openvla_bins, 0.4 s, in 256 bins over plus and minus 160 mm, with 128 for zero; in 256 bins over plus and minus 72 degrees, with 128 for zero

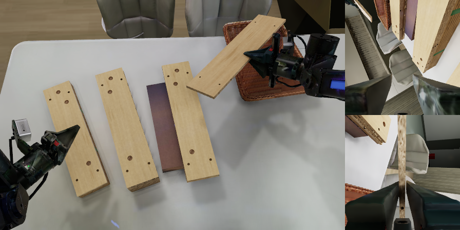R 211 -166 716, -74 -37 56, -22 -65 -73, 8. L -236 42 610, 48 -57 66, -48 47 75, 33. Camera 800, 0 -39 -92

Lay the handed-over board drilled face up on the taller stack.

95 141 117 121 138 133 0 128 128 128 128 128 128 103
